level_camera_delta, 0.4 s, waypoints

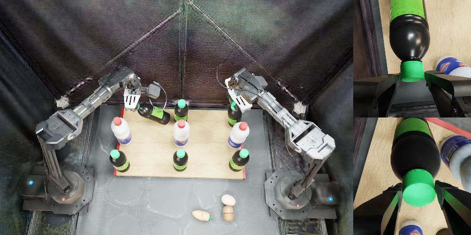R 241 1027 527, 10 99 -2, 37 -6 -92, 31. L -183 1071 553, 0 100 -9, -7 -9 -99, 31. Camera 1238, 0 91 42, 100 0 0

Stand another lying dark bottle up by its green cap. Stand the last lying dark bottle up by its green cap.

R480466478496442503494 L554458496507501490494
